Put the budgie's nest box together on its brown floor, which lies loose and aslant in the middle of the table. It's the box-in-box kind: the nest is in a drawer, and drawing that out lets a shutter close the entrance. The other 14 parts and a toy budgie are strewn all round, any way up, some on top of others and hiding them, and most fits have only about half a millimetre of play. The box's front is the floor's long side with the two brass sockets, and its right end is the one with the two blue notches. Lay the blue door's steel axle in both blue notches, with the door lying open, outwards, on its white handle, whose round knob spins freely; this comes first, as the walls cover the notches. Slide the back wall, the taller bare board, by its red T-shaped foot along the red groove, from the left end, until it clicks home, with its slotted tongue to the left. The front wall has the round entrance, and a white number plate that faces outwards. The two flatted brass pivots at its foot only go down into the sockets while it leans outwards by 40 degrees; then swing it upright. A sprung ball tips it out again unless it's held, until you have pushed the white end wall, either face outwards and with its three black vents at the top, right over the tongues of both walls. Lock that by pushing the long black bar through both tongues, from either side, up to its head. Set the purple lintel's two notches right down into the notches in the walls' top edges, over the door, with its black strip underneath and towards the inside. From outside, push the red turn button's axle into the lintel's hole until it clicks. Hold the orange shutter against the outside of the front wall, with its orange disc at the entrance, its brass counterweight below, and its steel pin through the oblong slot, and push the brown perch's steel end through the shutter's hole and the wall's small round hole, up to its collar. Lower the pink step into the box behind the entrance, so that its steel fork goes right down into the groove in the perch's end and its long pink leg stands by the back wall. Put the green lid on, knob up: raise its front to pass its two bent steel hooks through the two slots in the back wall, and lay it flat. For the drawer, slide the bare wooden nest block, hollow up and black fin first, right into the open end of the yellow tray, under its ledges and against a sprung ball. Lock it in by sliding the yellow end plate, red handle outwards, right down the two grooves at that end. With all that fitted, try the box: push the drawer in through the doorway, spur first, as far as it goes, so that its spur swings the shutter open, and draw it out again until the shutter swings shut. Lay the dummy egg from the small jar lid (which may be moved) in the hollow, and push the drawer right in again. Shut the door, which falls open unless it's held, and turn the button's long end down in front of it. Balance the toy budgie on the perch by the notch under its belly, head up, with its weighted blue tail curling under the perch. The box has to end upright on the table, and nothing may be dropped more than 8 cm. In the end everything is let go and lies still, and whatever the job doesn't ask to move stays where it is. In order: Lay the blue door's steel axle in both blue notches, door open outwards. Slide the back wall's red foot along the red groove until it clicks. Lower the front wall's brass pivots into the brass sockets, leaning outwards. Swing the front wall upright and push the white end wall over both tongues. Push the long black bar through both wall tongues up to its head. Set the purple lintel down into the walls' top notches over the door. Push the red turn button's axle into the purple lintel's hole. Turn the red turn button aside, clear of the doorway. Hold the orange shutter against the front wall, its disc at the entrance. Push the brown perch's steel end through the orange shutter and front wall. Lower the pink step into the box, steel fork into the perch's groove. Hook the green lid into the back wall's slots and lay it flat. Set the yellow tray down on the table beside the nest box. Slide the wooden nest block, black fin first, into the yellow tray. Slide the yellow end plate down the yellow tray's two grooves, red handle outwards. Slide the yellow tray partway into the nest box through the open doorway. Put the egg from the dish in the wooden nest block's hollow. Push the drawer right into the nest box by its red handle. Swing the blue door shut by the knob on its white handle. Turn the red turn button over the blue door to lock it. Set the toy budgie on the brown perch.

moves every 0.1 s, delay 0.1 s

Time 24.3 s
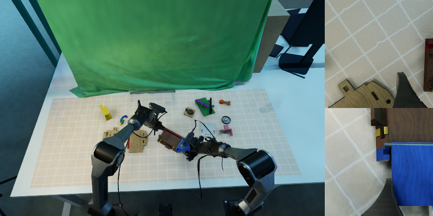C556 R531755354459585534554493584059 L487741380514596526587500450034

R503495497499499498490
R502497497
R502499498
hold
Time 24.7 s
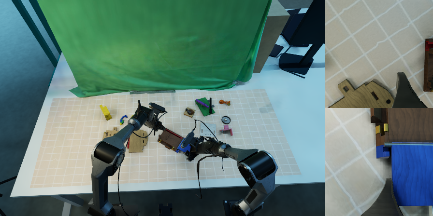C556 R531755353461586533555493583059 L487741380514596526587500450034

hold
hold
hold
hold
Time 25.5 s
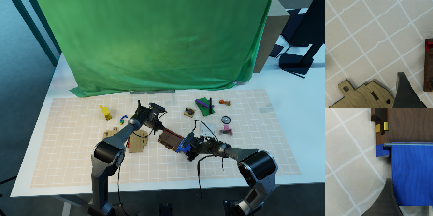C556 R532755353461586533553492584059 L487741380514596526587500450034

R498497502
R497497502
R497497502
R498497502
R498497502
R498497502
R498497502
R498497501
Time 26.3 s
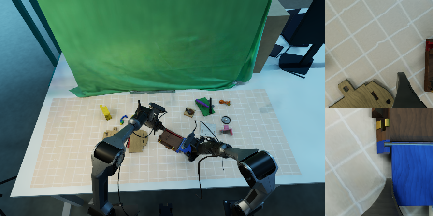C556 R533756352461586532553492584059 L487741380514596526587500450034

R498498501
R498496501
R498494501
R498492501
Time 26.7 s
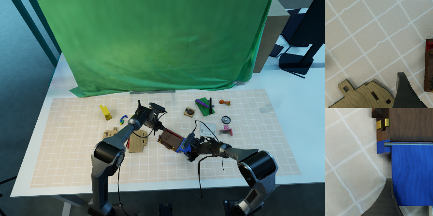C556 R533756352461586532553492584059 L487741380514596526587500450034

R498489501
R498488502500500502490
R497487503
R497489504
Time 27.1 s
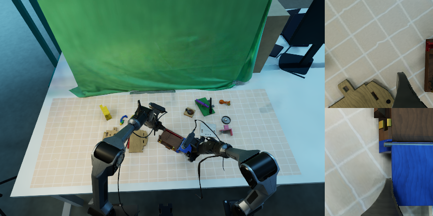C556 R533755352461587531552493585059 L487741380514596526587500450034

R498491505
R499493505
R499493505
R499493506
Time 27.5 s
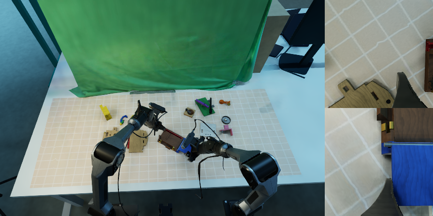C556 R532754351461587530552494585059 L487741380514596526587500450034

R499493506
R499494505
R500497503
R500499501
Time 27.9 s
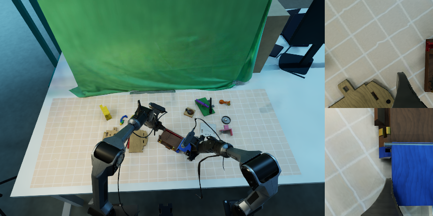C556 R532752352460586531552494585059 L487741380514596526587500450034

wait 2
R501502501500500499490
R502505502500500498490
R502506502
R502509501
R502511501
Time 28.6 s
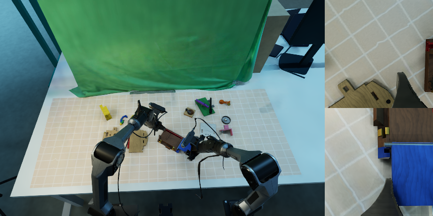C556 R532752353460586531552493585059 L487741380514596526587500450034

R502509501
R502507501
R502506500
R503506499
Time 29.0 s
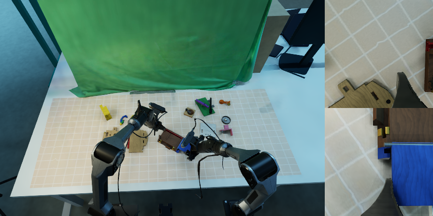C556 R531753353460586531552493585059 L487741380514596526587500450034

R503506499
R503505499
R502505499
R502504499
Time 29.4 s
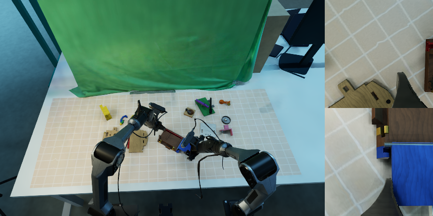C556 R532754353460586532552493585059 L487741380514596526587500450034

R501502499
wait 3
R500501500
R500503500
R500503501
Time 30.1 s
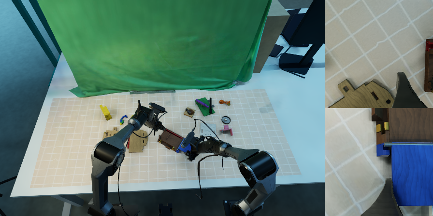C556 R532755353461587531553493585059 L487741380514596526587500450034

R501502502
R500501501
R500502501
R500502500
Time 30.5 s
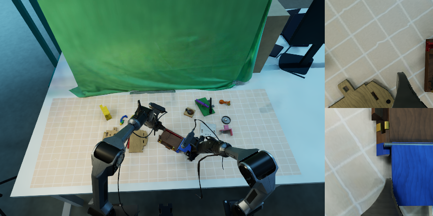C556 R532755353461587531552493585059 L487741380514596526587500450034

R499502499
R498502498
R498502497
R498502497
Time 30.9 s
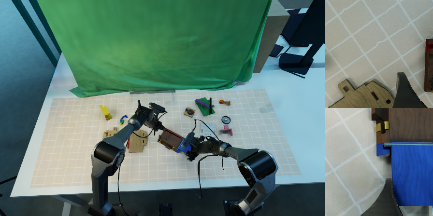C556 R532755353461586531553493585059 L487741380514596526587500450034

R498502498
R499502499
R500502500
R501502501
R501502502
R501503502
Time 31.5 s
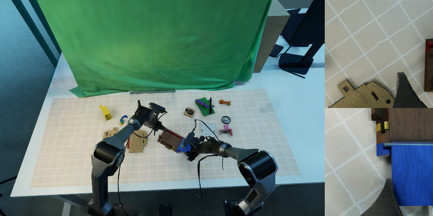C556 R532755353461586532553493585059 L487741380514596526587500450034

R500503502
R500505500
R499507499
R499507499
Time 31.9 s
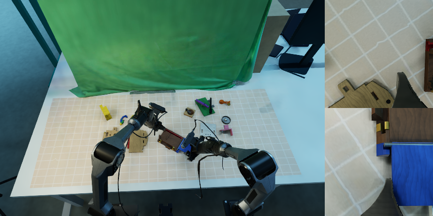C556 R532755353461586532552493585059 L487741380514596526587500450034

R500506499
R501506499
R501506498
R501506498
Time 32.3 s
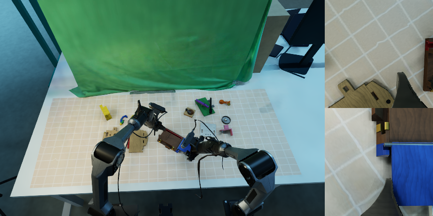C556 R532755353460586532553493585059 L487741380514596526587500450034

R501506499
R502506499
R502506499
R502506499
R502506499
R502506499
R502506499
R502506499
R501501500
R500497500500501500490
R500497500
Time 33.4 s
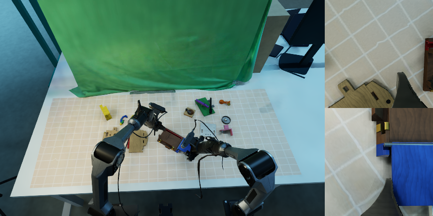C556 R532755353460586532553493584059 L487741380514596526587500450034

R499497500500501499490
R499496499
R499495499
R499496500500500499490
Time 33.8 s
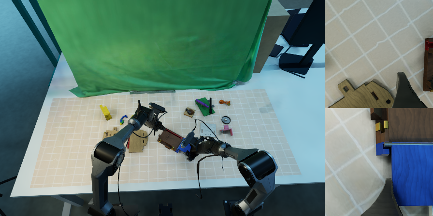C556 R532755353461587532555494583059 L487741380514596526587500450034

R498497501
R498497501
R497497500
R497497501
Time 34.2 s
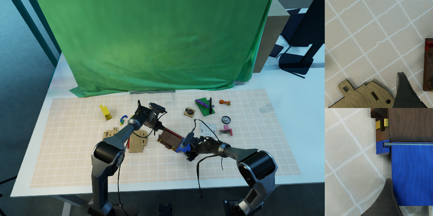C556 R532756353463587531554493584059 L487741380514596526587500450034

R498497501
R498497501
R498497501
R498497501
R498497501
R498497501
R498497501
R498497501
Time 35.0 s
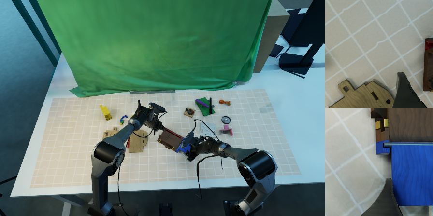C556 R532756353463587531555493584059 L487741380514596526587500450034

R498498500
R498498500
R499498501
R499498500
R499498500
hold
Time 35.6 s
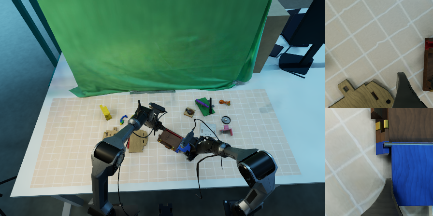C556 R532755353462587532554493584059 L487741380514596526587500450034

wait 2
R501501499
hold
R501500497
R500499496499501500490
R501501496
R501504497
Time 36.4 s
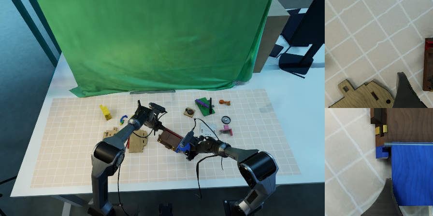C556 R531754353462587532555494583059 L487741380514596526587500450034

R502505497
R502504497
R502504497
R502504497
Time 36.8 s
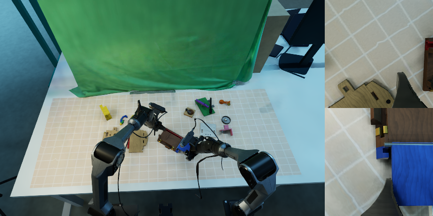C556 R531754353462586532556494583059 L487741380514596526587500450034

R502504497
R502504498
R501503499
R501502500
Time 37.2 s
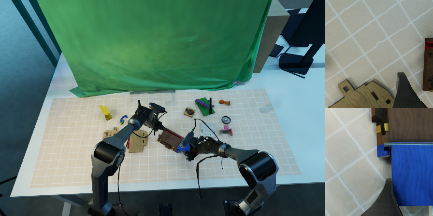C556 R531754352462587532556494583059 L487741380514596526587500450034

R501502500
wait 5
R501501501
R501501501
R501501502
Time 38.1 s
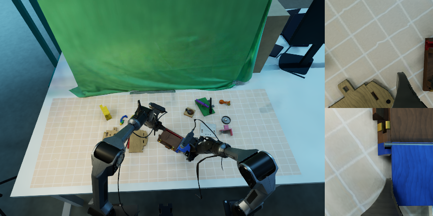C556 R531755352462587531555494583059 L487741380514596526587500450034

R501501503
R502501504
R503501504
R501500503
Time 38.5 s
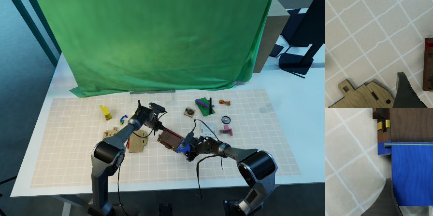C556 R532755352462587531554494584059 L487741380514596526587500450034

R500500501501501500490
R499500500
R498500499
R498500498
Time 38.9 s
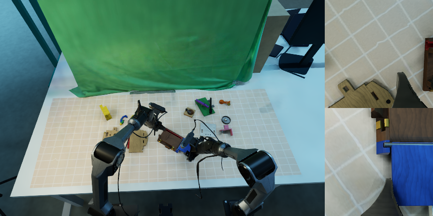C556 R532756353462587532554493584059 L487741380514596526587500450034

R497500497
R497500498
R498499499
R499499500
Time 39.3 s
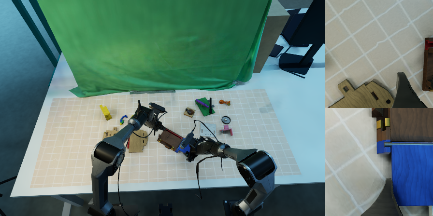C556 R532756352463587533555492583059 L487741380514596526587500450034

R500500501
R500500502
R501499503
R501500503
R501501503
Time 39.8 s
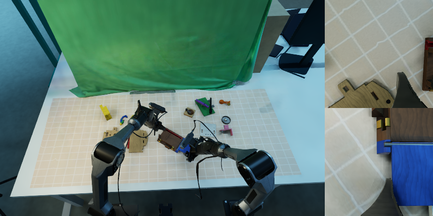C556 R532756352463587533555492583059 L487741380514596526587500450034

R500502502
R499503500
R499502499
hold
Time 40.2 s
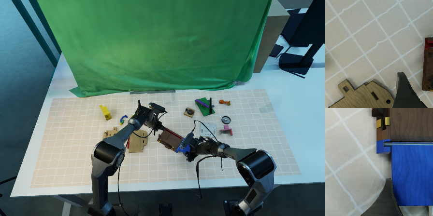C556 R531757352462587532554492584059 L487741380514596526587500450034

hold
hold
R500501500499500500519
R500501500500500500519
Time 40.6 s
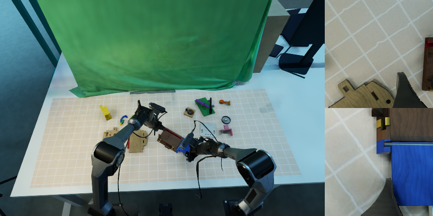C556 R531757352462587532555493583059 L487741380514596526587500450034

R500501500500500500516
hold
hold
hold
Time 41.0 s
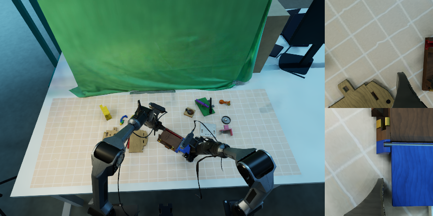C556 R531757353462587532555493583077 L487741380514596526587500450034

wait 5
R504492497500500501500 L493498496498497500540
R507484494500500502500 L487497491497493501540
R509475492501500504500 L478495483494488501540
R509469493501500505500 L470495477492484501532
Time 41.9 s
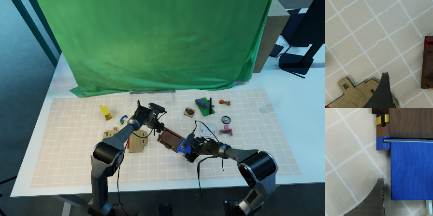C556 R533755352462586533554492584077 L487740379514596525588500453073

R508461496501501506500 L464496472490481502519
R507456498500502507500 L462497469490480503507
R505467500500502506500 L472499477492485503500
R506465502500504505500 L475500479493487503500
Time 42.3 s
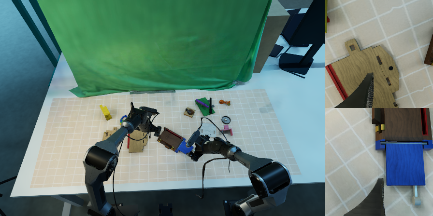C556 R535746350458584534555495583077 L479738371510598519595497468099

R508460503500506505500 L474502478493486504500
R509456504499508505500 L473503477493486504500
R513455502499510504500 L473504476493486504500
R517456501499512502500 L473506476493486504500
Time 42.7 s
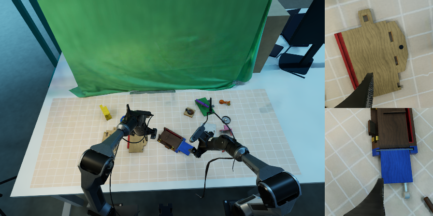C556 R538735351455582535559498581077 L473737365506599514598497482099

R518460501499511502500 L475507478493487504500
R522460501499513501500 L478509480493488504500
R525460499499515500500 L480512481494490504500
R525462499499516500500 L482512483494491504500
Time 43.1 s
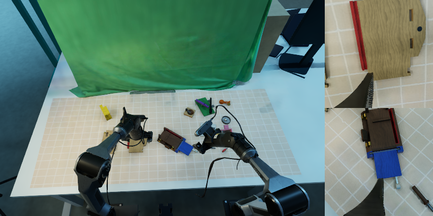C556 R543722351459583538569501572077 L467740357502600507600499497099

R528462498500518499500 L485514487495493504500
R530462498500519499500 L487515490496495503500
R527465497501518500500 L489515492496496503500
R530466496501519499500 L491512494497498502500
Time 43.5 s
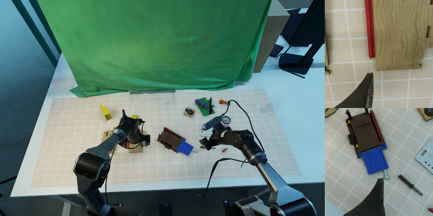C556 R550713350466584543580501561077 L464743353499600503600501503099

R530467496502519499500 L494508497498498502500
R527470496502518500500 L495506498
R524473496503516500500 L495505498
R521476496503514500500 L495505498
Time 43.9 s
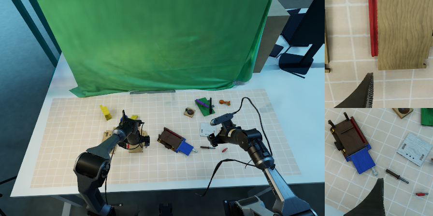C556 R559704350477584549590500543077 L463744352498600501600501505099

R519478496503512500500 L495505498
R516481497503511500500 L496504499
R513484498502508500500 L497503499
R511485498502507500500 L498501500
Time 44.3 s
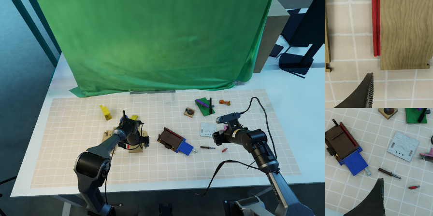C556 R564700349483583552594499533077 L462745352497600500600503505099

R510486498503507500500
R510485498503507501500
R510485498503507501500
R510485498503507501500
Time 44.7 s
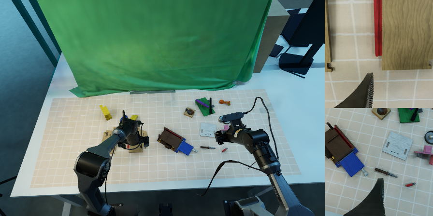C556 R566698348486583554596499528077 L462745352497600500600503506099

R508487498503505500500
R506489499503504500500
R505491499503503500500
R504491500503502500500
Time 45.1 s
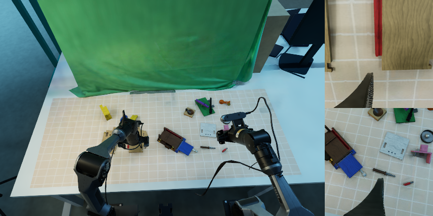C556 R567696348487583554597499524077 L462745352497600500600503506099

R503491500502502500500
R503492500
R502493500
R501496499
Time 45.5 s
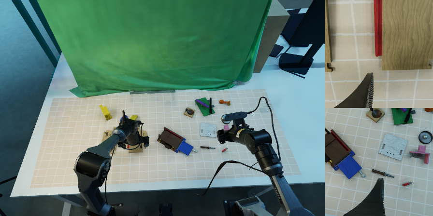C556 R568695348488582555597498523077 L462745352497600500600503506099

R501498499
hold
hold
hold
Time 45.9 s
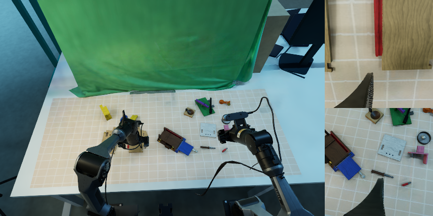C556 R568694348489582556597498522077 L462745352497600500600503506099

L501508499
L503516498501500500500
L503521498
L502520499
L502514500
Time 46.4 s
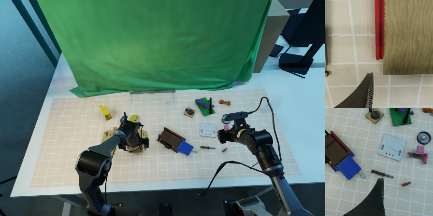C556 R568694348489582556597498522077 L461750352497600500600503506099

L502511500
L501509501
L501509501
L500509501
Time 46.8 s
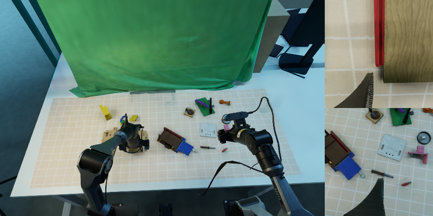C556 R568694348489582556597498522077 L461754352497600501600503506099

L500509500
L500509500
L500507500
L501504500
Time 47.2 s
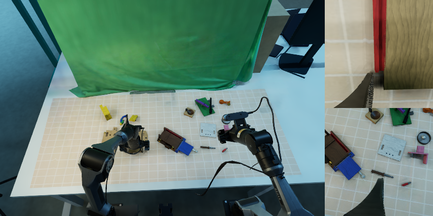C556 R568694348489582556597498522077 L462757352497600501600503506099

L500502500
L500502500
L500502499
L500502499
L500502500
L500502500
L500502499
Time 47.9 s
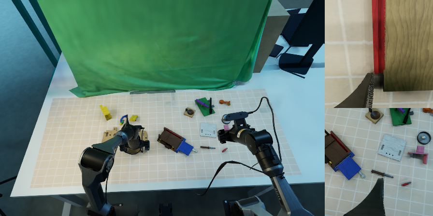C556 R568694348489582556597498522077 L462757352497600501600503506099

L500502499
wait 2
L500502499
L500502499
L500502499500499500460
L499502499500499500460
L499502498499499501460
L498501497499500501460
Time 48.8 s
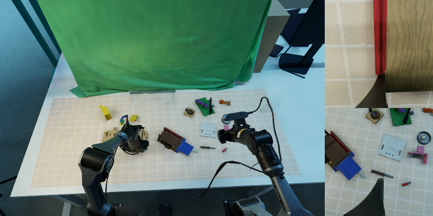C556 R568694348489582556597498522077 L462757353498600503600502506075

L498501497499500501460
L498501497499500501460
L498501497
L498501497
L498501497
L498501497
L498501497
L498501497
